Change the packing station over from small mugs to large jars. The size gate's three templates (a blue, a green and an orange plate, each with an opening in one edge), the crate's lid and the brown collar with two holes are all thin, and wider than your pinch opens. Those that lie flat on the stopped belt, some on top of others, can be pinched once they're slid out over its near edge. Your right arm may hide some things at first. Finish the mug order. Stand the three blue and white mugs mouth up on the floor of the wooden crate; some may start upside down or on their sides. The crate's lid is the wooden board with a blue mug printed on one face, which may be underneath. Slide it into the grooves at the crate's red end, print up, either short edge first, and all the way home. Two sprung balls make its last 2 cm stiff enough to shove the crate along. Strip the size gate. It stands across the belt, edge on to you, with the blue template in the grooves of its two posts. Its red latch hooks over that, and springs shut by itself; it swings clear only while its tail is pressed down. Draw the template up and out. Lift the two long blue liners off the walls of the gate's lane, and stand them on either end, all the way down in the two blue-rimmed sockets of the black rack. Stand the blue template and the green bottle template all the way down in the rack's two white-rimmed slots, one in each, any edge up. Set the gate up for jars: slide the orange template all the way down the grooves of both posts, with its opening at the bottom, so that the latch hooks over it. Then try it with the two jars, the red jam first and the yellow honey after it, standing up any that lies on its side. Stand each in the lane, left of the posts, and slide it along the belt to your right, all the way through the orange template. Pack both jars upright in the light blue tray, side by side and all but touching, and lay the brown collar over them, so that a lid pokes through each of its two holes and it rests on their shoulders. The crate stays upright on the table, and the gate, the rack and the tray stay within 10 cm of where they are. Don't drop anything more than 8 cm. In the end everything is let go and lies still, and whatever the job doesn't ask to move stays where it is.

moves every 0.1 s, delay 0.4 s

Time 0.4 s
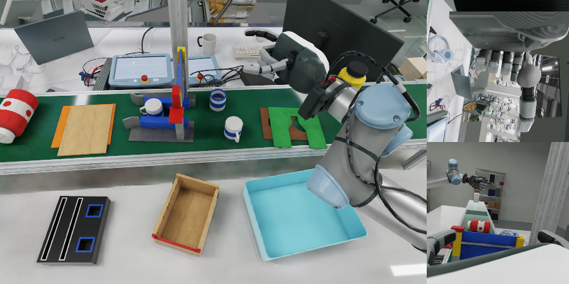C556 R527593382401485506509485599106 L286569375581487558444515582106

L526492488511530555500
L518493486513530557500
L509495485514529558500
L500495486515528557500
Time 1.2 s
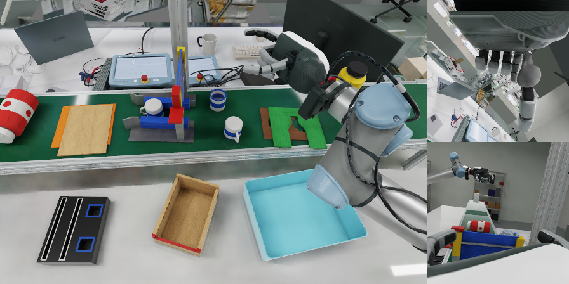C556 R527593382401485506509485599106 L300566371585548522489475596106

L487494496509512526500
L491495498506508517500
L494496499503505510500
L497497500502502505500
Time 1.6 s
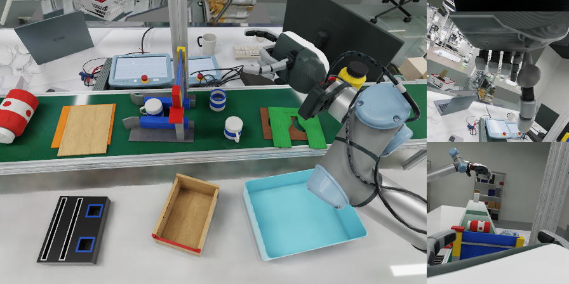C556 R527593382401485506509485599106 L297565368559579515524465590106

L498498500501501503500
L499498500
L500498500
L500498500
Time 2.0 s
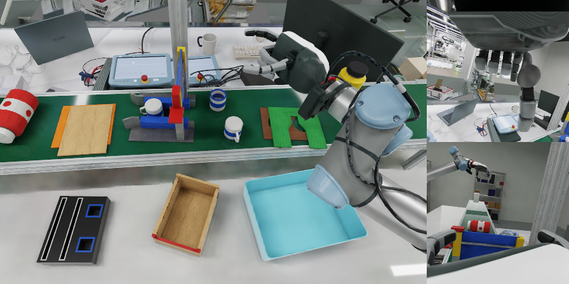C556 R527593382401485506509485599106 L295565367549586516534464587106

L500498500
hold
hold
hold
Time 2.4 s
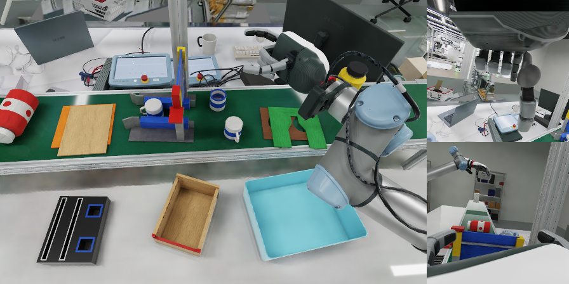C556 R527593382401485506509485599106 L294564367548586516535464587106

L508498501499502500500
L527493504495508501500
L554486507490516504500
L582480508484524508500
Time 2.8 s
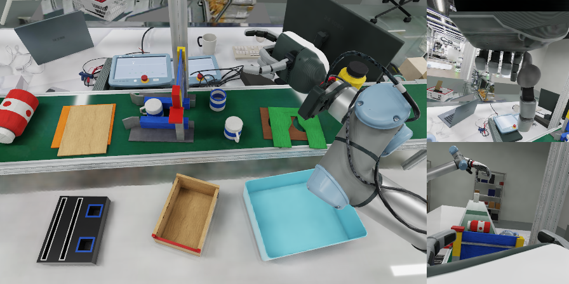C556 R527593382401485506509485599106 L294564367547587516535464587106

L602477508477529514500
L612473507473531520500
L611471507471529527500
L602468510472524532500
L588466514476518536500
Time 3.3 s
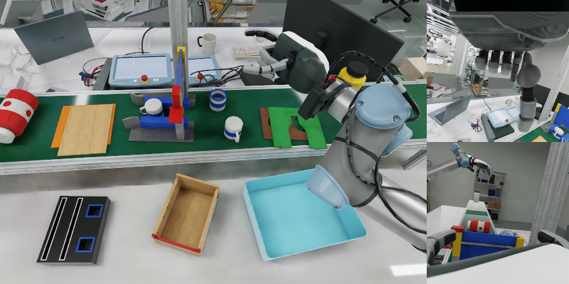C556 R527593382401485506509485599106 L305560369546589505546471584106

L573465518482512535500
L558467519487507532500
L542473518493504525500
L527482514496502516500
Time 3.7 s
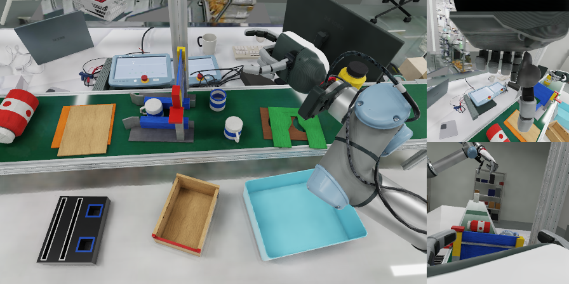C556 R527593382401485506509485599106 L332553370525593474569501573106

L516489509498501510500
L508495505499500505500
L504499503
L502501502
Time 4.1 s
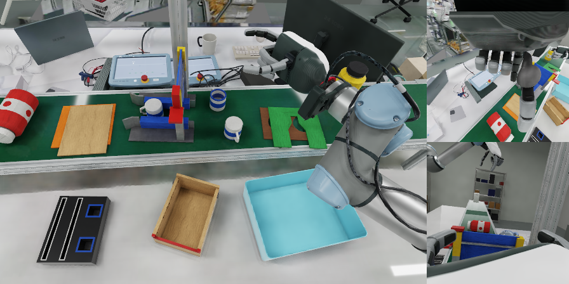C556 R527593382401485506509485599106 L347545373497592462570529565106

L502502501
L501502501
hold
hold
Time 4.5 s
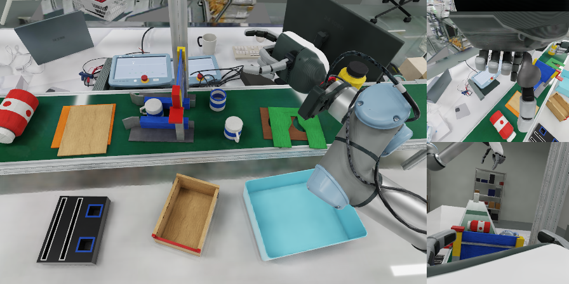C556 R527593382401485506509485599106 L350543375491592461569534564106

hold
hold
L500504500
L503515501498501502500
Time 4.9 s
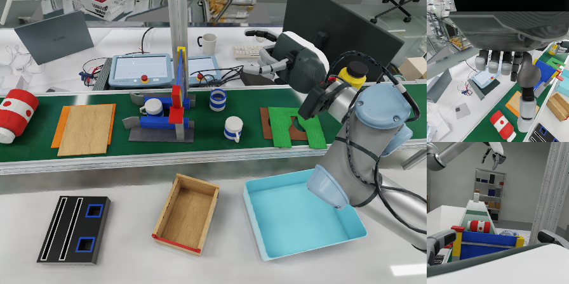C556 R527593382401485506509485599106 L351543375491592461568534564106

L507533503495501506500
L513553506493501511500
L519574510492501515500
L526592515492501519500
L534607520494501522500
L543617526497500524500
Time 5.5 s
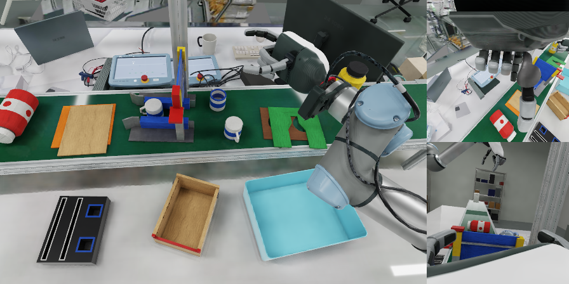C556 R527593382401485506509485599106 L351547376489591459568536563106

L536592521499500518500
L546596525503499518500
L558600528508498516500
L577609532514497514500
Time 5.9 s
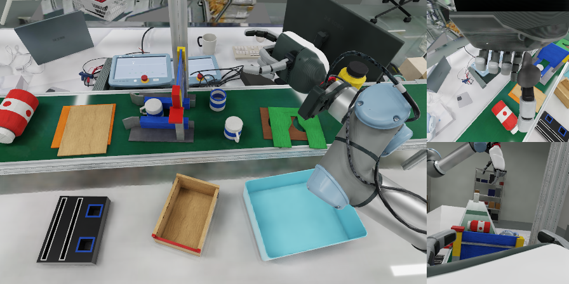C556 R527593382401485506509485599106 L358571380473584453561553559106

L565586526513498510500
L581587526517498506500
L597585524520497501500
L580566518517498499500
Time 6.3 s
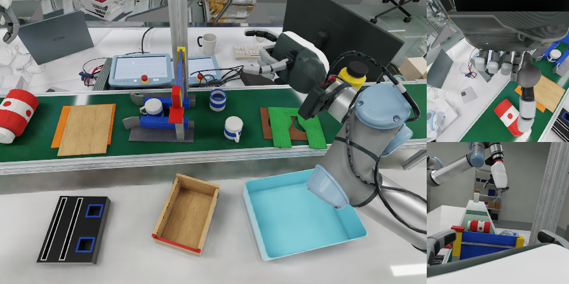C556 R527593382401485506509485599106 L368592385462581454553559561106

L598567514520497494500
L612564508522497489500
L592549504518497490500
L605546498519497485500
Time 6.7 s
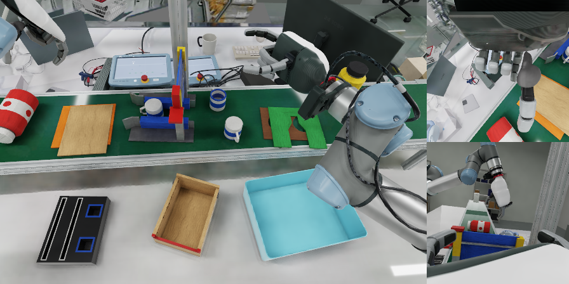C556 R527593382401485506509485599106 L387614391457583464548554569106

L612540491519497480500
L620535484519497476500
L620529478517497473500
L610520474515497473500
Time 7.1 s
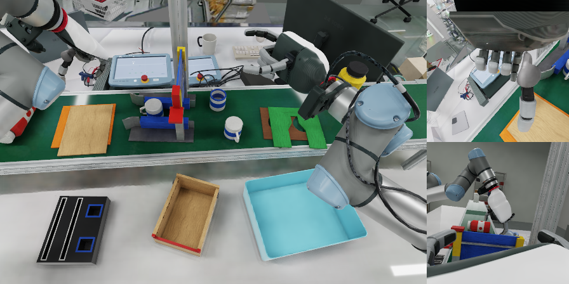C556 R527593382401485506509485599106 L411629394463590478549539578106

L592512474512498476500
L567506479508498481500
L543502485505499487500
L524501491503499493500
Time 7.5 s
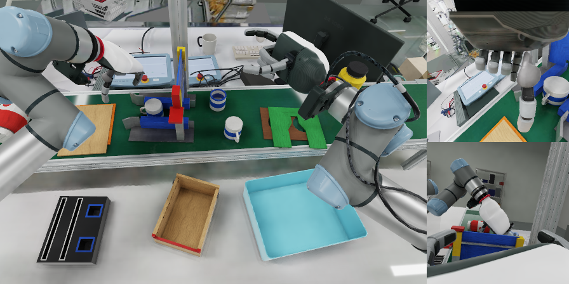C556 R527593382401485506509485599106 L438639391481598492552518584106

L512500495501500496500
L505500498
L502499499
hold
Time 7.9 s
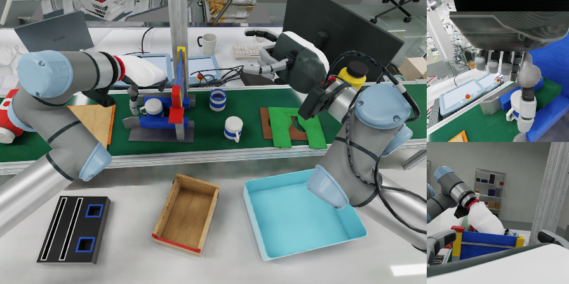C556 R527593382401485506509485599106 L456641386498600499552502585106

hold
hold
hold
L499500500500500500468
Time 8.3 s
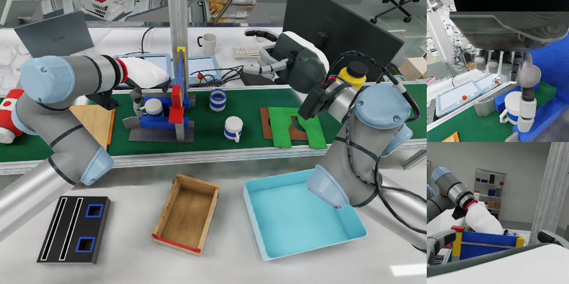C556 R527593382401485506509485599106 L459641385500600500552500585106

L499499500501500500468
L499499501501500500485
L500499501501500500506
hold
hold
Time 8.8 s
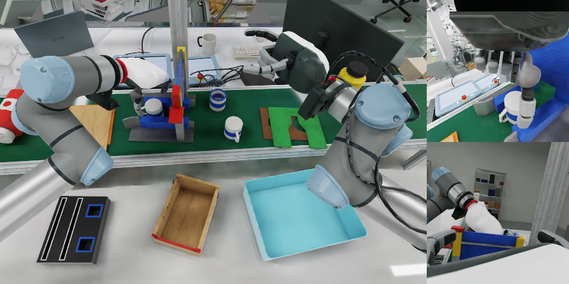C556 R527593382401485506509485599106 L459641385500600499552500585084

hold
hold
L501507499
L500513500
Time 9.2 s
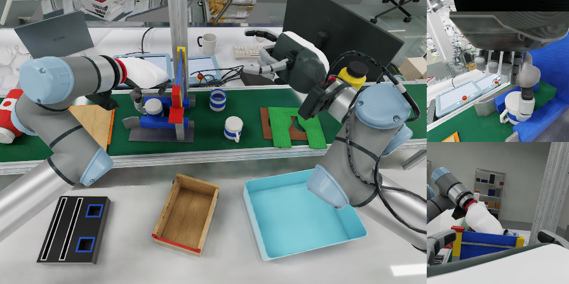C556 R527593382401485506509485599106 L458641385500600500552500585074

L500515500
L499517501
L499517501
L499516501
L499515501
L499511500
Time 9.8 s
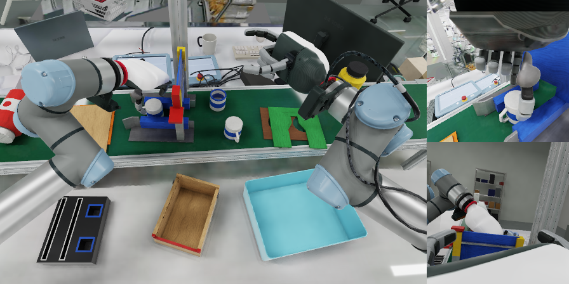C556 R527593382401485506509485599106 L459643385500600501553499585074

L499506500
L499504500500499500460
L498502500500499500460
L498502500500499500460
